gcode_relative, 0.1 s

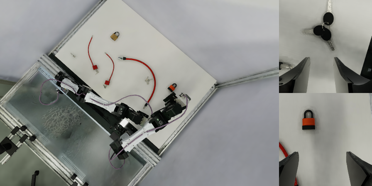R 409 -381 266, 79 -6 -61, -8 -100 0, 64. L 187 -320 113, 21 -71 -67, -96 -28 0, 31. Camera 235 -235 1277, 6 5 -100, 66 -75 0

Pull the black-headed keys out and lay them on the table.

T1 G91 G1 X0.0 Y0.0 Z0.0 A0.0 B0.0 C0.0 S65.2
T2 G91 G1 X-0.3 Y0.3 Z-0.5 A0.0 B0.0 C0.1 S31.5
